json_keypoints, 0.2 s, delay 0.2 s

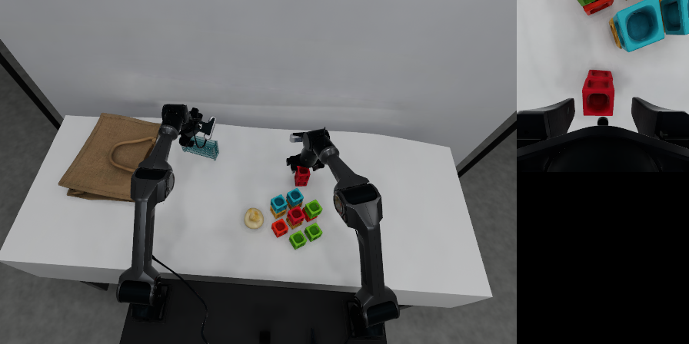R 479 -137 118, 11 4 -99, -19 98 2, 69. L 596 277 129, 38 -8 -92, 90 -21 38, 77. Camera -121 2 1101, 50 2 -86, 7 -100 2
{"right": {"points": [464.9, -141.8, 236.8, 487.1, -180.5, 116.8, 470.0, -93.2, 118.5]}, "left": {"points": [550.7, 285.9, 239.9, 639.4, 266.7, 147.6, 552.4, 287.1, 110.5]}}

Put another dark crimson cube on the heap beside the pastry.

{"right": {"points": [473.2, -143.9, 234.7, 495.9, -184.3, 115.2, 478.8, -96.0, 115.9]}, "left": {"points": [550.5, 286.0, 239.8, 639.9, 266.5, 148.0, 551.9, 287.3, 110.2]}}
